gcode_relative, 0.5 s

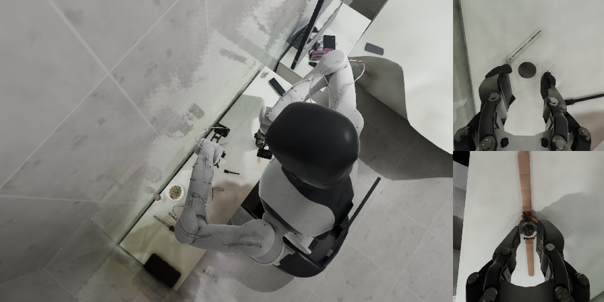R 215 -132 21, -11 24 -97, 90 43 0, 23. L 364 33 32, 5 -26 -97, -98 -18 0, 38. Camera 144 247 1383, 13 -17 -98, -78 -62 0

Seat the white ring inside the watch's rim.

T1 G91 G1 X-0.7 Y0.6 Z-0.3 A-0.3 B-0.3 C-0.5 S34.2
T2 G91 G1 X0.0 Y0.0 Z0.0 A0.0 B0.0 C0.0 S38.8
